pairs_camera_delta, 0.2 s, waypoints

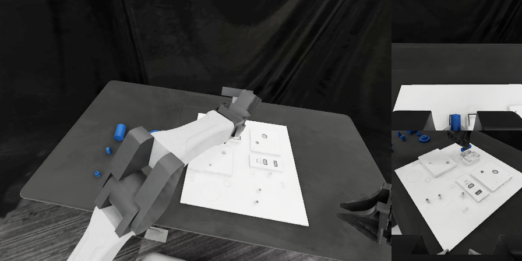R 367 202 414, -58 -12 80, 74 -50 46, 30. L 119 -15 649, 11 -23 97, 98 16 -7, 12. Camera 548, 5 -61 -79

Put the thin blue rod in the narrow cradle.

R: position x=+0 y=+0 z=+0 rotation rx=+0.0 ry=+0.1 rz=-0.1 | L: position x=-2 y=+10 z=+10 rotation rx=-0.2 ry=-0.9 rz=-0.5 grip=-12
